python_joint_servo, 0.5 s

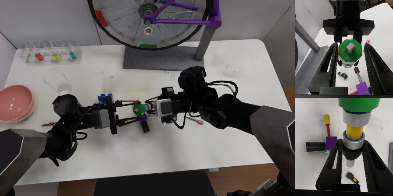R joints 32 106 -61 -5 35 -61, 312 -26 139, 18 82 -54, 90 8 43, 26. L joints -31 109 -35 -73 -53 30, 280 14 196, 11 -99 -1, -89 -9 -44, 41. Camera 87 -3 696, 42 -3 -91, -7 -100 0
right.servo_j([0.559, 1.855, -1.061, -0.092, 0.619, -1.062])
right.gripper.move(0.026)
left.servo_j([-0.540, 1.898, -0.605, -1.268, -0.918, 0.529])
left.gripper.move(0.041)

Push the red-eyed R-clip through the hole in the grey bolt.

right.servo_j([0.460, 1.806, -1.017, -0.034, 0.700, -1.150])
right.gripper.move(0.000)
left.servo_j([-0.415, 1.722, -0.548, -1.047, -0.834, 0.351])
left.gripper.move(0.039)
